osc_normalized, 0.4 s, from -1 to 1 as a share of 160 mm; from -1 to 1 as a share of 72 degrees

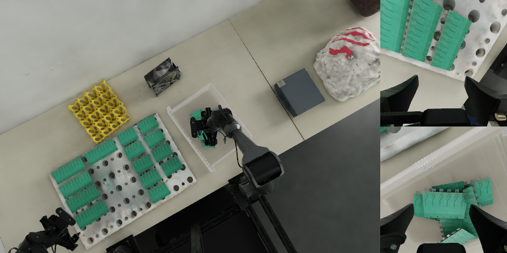R 287 -255 63, 1 21 -98, 92 -39 -7, 98. L 203 407 128, -1 -1 -100, -92 -38 1, 82. Camera 194 -121 1111, 13 -8 -99, -48 -88 0

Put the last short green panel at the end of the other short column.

[-0.006, 0.012, -0.067, -0.016, 0.006, 0.005, -1.00, 0.000, 0.000, 0.000, 0.000, 0.000, 0.000, -0.66]
